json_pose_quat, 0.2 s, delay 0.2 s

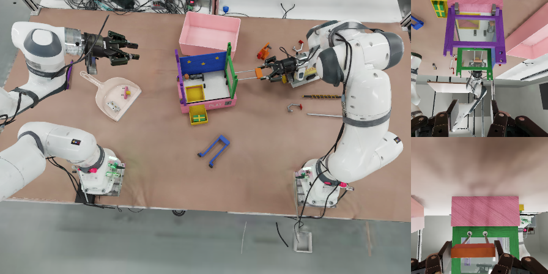R 497 -250 109, -20 95 -24, -98 -21 -2, 58. L 355 301 408, 25 -86 -44, 96 28 -1, 44. Camera -207 10 1090, 32 1 -95, 5 -100 1
{"right": {"position": [0.497, -0.250, 0.109], "rotation": [0.391, -0.619, 0.489, 0.474], "gripper": 0.058}, "left": {"position": [0.355, 0.301, 0.408], "rotation": [0.422, 0.507, 0.680, -0.320], "gripper": 0.044}}

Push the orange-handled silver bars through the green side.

{"right": {"position": [0.500, -0.251, 0.097], "rotation": [0.380, -0.619, 0.503, 0.469], "gripper": 0.018}, "left": {"gripper": 0.045}}
